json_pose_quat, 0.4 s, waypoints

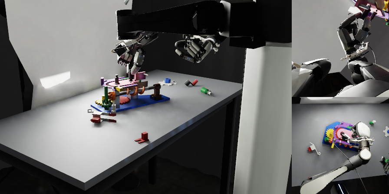R 381 -181 232, 75 66 7, -58 71 -40, 29, tips -12 -100 80, -12 -44 85, -23 -74 14, -41 -74 7, -58 -73 -5. L 507 -8 131, -8 2 -100, 97 -23 -9, 18, tips 14 -93 77, 13 -49 77, 18 -72 14, 35 -73 4, 53 -71 -3. Camera -527 1046 492, 64 -71 -31, -74 -67 0
{"right": {"position": [0.381, -0.181, 0.232], "rotation": [0.724, -0.366, 0.574, 0.112], "gripper": 0.029, "thumb": [-0.012, -0.100, 0.080], "index": [-0.012, -0.044, 0.085], "middle": [-0.023, -0.074, 0.014], "ring": [-0.041, -0.074, 0.007], "little": [-0.058, -0.073, -0.005]}, "left": {"position": [0.507, -0.008, 0.131], "rotation": [0.035, -0.783, -0.621, 0.026], "gripper": 0.018, "thumb": [0.014, -0.093, 0.077], "index": [0.013, -0.049, 0.077], "middle": [0.018, -0.072, 0.014], "ring": [0.035, -0.073, 0.004], "little": [0.053, -0.071, -0.003]}}

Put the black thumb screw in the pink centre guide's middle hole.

{"right": {"position": [0.380, -0.181, 0.232], "rotation": [0.726, -0.369, 0.570, 0.111], "gripper": 0.035, "thumb": [-0.012, -0.098, 0.080], "index": [-0.012, -0.045, 0.085]}, "left": {"position": [0.507, -0.006, 0.128], "rotation": [0.034, -0.847, -0.529, 0.023], "gripper": 0.000, "index": [0.013, -0.048, 0.077]}}
